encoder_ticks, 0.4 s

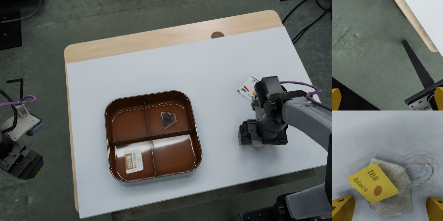R joints -3 89 44 -46 0 9, 227 -322 12, -1 0 -100, -20 -98 0, 69. L joints 0 88 81 -83 0 41, 260 312 170, 0 0 -100, -65 -76 0, 92. Camera -3 8 852, 41 -9 -91, -21 -98 0
2015,3057,2548,1526,2049,2148,69,2050,3052,2968,1103,2046,2513,92

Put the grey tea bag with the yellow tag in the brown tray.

2015,3067,2538,1545,2050,2149,28,2050,3052,2968,1103,2046,2513,93
